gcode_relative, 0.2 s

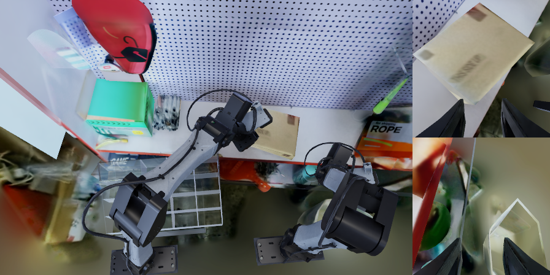R 181 -487 427, -9 -75 -65, -100 7 5, 43. L 343 -141 568, 25 -58 -77, -91 -41 1, 38. Camera 12 15 1300, 41 -1 -91, -8 -100 -2

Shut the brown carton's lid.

T1 G91 G1 X0.8 Y-1.1 Z1.4 A-0.3 B-0.2 C-0.2 S43.6
T2 G91 G1 X-3.0 Y0.9 Z5.2 A0.0 B0.0 C0.0 S39.1
